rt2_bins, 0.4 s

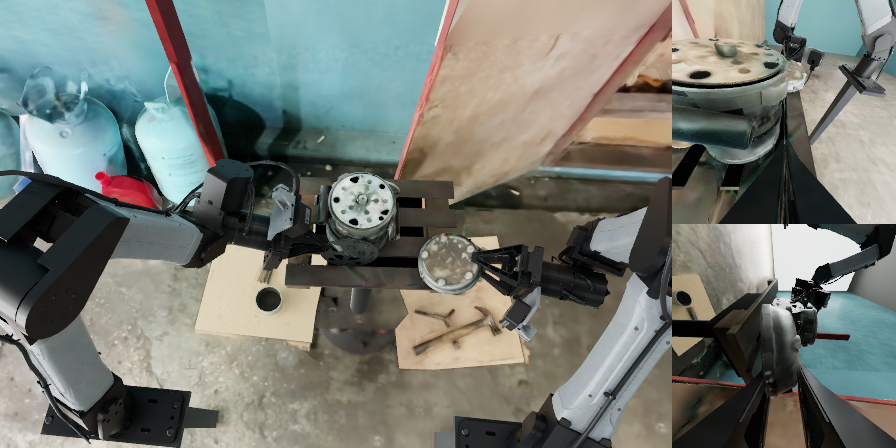R 282 -241 38, 19 98 -7, -1 7 100, 30. L 283 23 53, 1 -93 -36, -99 -6 13, 2. Camera 7 -26 760, 41 4 -91, 9 -100 0

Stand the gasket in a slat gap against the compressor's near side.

0 128 128 127 128 129 128 255 128 126 126 128 135 127 255
